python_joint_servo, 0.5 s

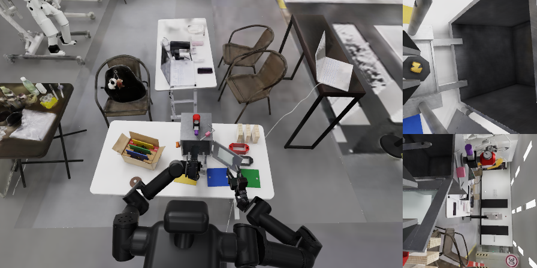R joints 7 -69 33 -129 -48 -13 -36, 439 -220 228, 97 24 -11, 24 -97 0, 39. L joints -40 15 -47 -95 94 46 80, 506 -1 125, 58 -4 -82, -7 -100 0, 31. Camera -106 -48 1380, 56 2 -83, 6 -100 2
right.servo_j([0.114, -1.208, 0.579, -2.252, -0.844, -0.220, -0.629])
right.gripper.move(0.039)
left.servo_j([-0.705, 0.258, -0.825, -1.653, 1.640, 0.807, 1.394])
left.gripper.move(0.031)

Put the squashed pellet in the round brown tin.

right.gripper.move(0.040)
left.servo_j([-0.714, 0.258, -0.848, -1.611, 1.608, 0.793, 1.341])
left.gripper.move(0.032)
